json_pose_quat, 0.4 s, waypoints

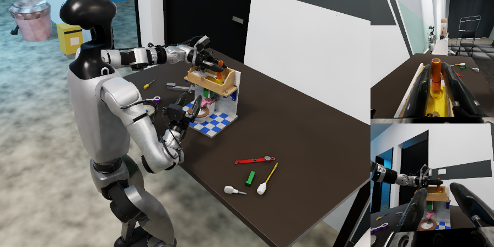R 262 -95 199, 76 37 53, 35 -93 14, 47. L 434 -44 237, 35 -93 -9, -94 -34 -2, 16. Camera -293 -829 783, 47 65 -60, 81 -58 0
{"right": {"position": [0.262, -0.095, 0.199], "rotation": [0.126, -0.461, -0.146, -0.866], "gripper": 0.047}, "left": {"position": [0.434, -0.044, 0.237], "rotation": [0.381, 0.601, -0.428, 0.558], "gripper": 0.016}}

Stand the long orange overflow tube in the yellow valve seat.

{"right": {"position": [0.286, -0.059, 0.206], "rotation": [0.094, -0.458, -0.258, -0.846], "gripper": 0.034}, "left": {"position": [0.431, -0.042, 0.218], "rotation": [0.383, 0.620, -0.427, 0.535], "gripper": 0.045}}
